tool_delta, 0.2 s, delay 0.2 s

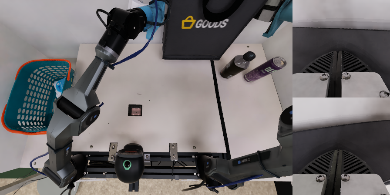R 361 294 419, -42 40 81, 19 92 -36, 0. L 81 333 431, 57 41 71, 27 -91 31, 0. Camera 583, -1 96 28, 100 1 0

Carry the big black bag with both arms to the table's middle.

R448495507499490498500 L473507474496493501500
